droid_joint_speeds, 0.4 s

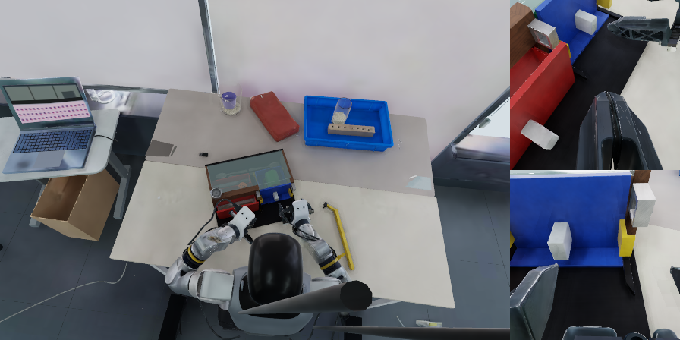R joints -14 -30 26 -18 37 30 -18, 337 -75 41, 87 30 -39, 32 -95 -2, 81. L joints -13 43 -8 -49 -61 68 10, 250 55 86, 61 -55 -57, -67 -74 0, 0. Camera -101 41 1093, 48 2 -88, 7 -100 1

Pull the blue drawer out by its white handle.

[-0.01, 0.10, 0.09, 0.03, -0.12, -0.05, -0.10, 0.00, 0.00, 0.00, 0.00, 0.00, 0.00, 0.00, 0.00, 1.00]
